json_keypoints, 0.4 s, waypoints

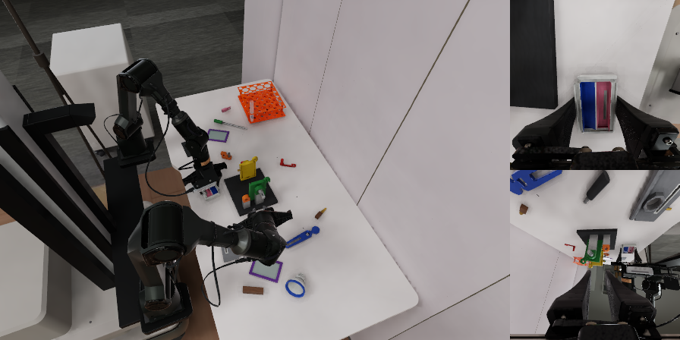R 318 -188 166, 20 78 -60, -98 16 -12, 24. L 212 60 19, 2 -13 -99, -99 -14 0, 60. Camera 134 -627 959, 22 58 -78, 93 -36 0
{"right": {"points": [294.2, -281.4, 237.5, 339.5, -191.8, 168.2, 296.7, -184.7, 163.2]}, "left": {"points": [209.2, 75.9, 137.6, 172.3, 54.6, 18.5, 251.4, 66.0, 18.8]}}

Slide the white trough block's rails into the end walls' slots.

{"right": {"points": [372.7, -213.3, 187.6, 393.7, -120.8, 110.4, 346.9, -122.4, 110.0]}, "left": {"points": [202.2, 45.6, 197.4, 189.4, 15.2, 80.4, 228.8, 19.9, 81.6]}}
